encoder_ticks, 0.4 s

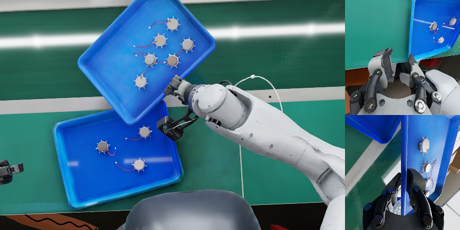R joints -31 -60 17 -92 -121 -50 10, 481 0 135, 41 46 -79, 45 65 61, 11. L joints 118 -36 -118 -103 1 1 -72, 276 425 140, 23 -41 -88, 18 -87 45, 28. Camera 191 12 1294, 18 -1 -98, -5 -100 0
1701,1370,2240,1004,677,1481,2157,11,3395,1642,708,876,2062,2063,1229,28

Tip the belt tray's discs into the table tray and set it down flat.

1865,1380,2071,1047,557,1574,1941,0,3395,1642,708,876,2062,2063,1229,28
